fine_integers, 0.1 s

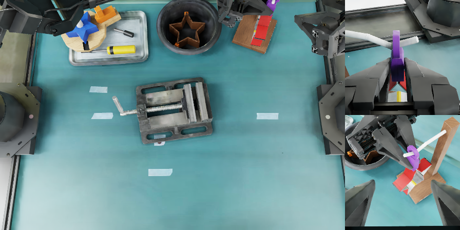R 147 -247 271, 67 45 -59, 55 -84 0, 60. L 233 -210 163, -26 -92 -29, -96 27 2, 14. Camera -139 0 674, 23 2 -97, 0 -100 -2
14748,-24665,27058,-24820,-7392,-12549,5993,23263,-20981,16340,11961,-15477,8629,1371

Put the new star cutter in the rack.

14749,-24668,27062,-24819,-7369,-12550,6028,23513,-20995,16080,11887,-15667,8844,0
